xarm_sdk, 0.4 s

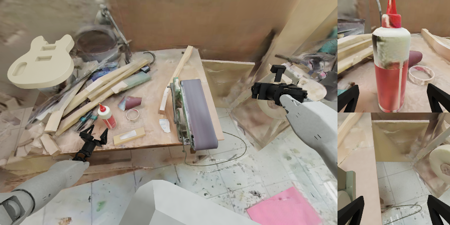R 739 -111 394, 71 26 -65, 33 -94 -1, 78. L 362 604 123, 99 13 -2, 13 -99 0, 85. Base. Head 24 58. Camera 128 78 968, 49 21 -85, 40 -92 0
right.set_servo_cartesian([738.6, -111.2, 394.1, -179.2, -49.3, 18.6])
right.set_gripper_position(740)
left.set_servo_cartesian([361.8, 604.1, 123.2, -174.0, -89.1, 1.3])
left.set_gripper_position(803)
base.move(0.0, 0.0, 0.0)
head.move(24.2, 57.8)

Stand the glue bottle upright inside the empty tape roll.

right.set_servo_cartesian([738.5, -111.1, 393.9, -179.1, -49.3, 18.7])
right.set_gripper_position(752)
left.set_servo_cartesian([422.9, 615.0, 132.8, -11.5, -89.5, -161.3])
left.set_gripper_position(817)
